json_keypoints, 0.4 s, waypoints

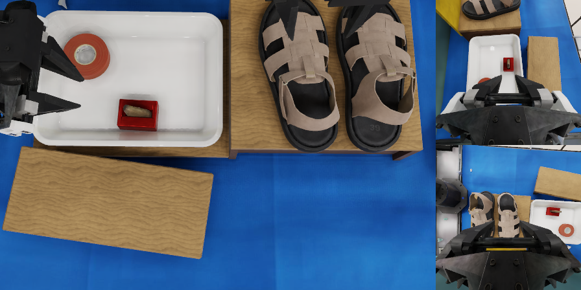R 105 -122 239, -43 -5 -90, -8 100 -1, 64. L 47 203 152, -2 -66 -75, -100 4 -1, 34. Camera -162 12 777, 21 -2 -98, 1 -100 2
{"right": {"points": [156.8, -116.7, 347.1, 108.2, -164.1, 239.6, 101.4, -80.1, 238.6]}, "left": {"points": [49.2, 281.4, 242.2, 20.2, 203.6, 151.5, 73.9, 201.6, 151.9]}}

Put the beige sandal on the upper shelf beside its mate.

{"done": true}
